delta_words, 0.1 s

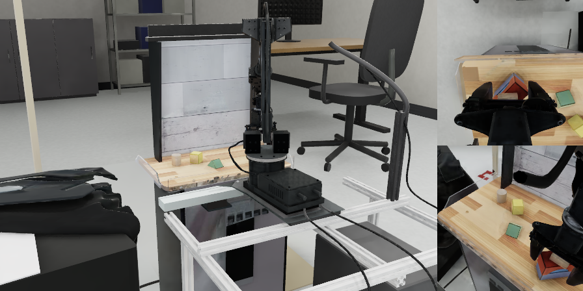R 119 362 1230, 1 100 -3, -91 -1 -41, 51. Camera 436, 0 29 96, 100 1 0

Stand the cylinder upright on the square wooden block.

R left 12 up 29 away 6 tipaway 2 ccw 2 open 1
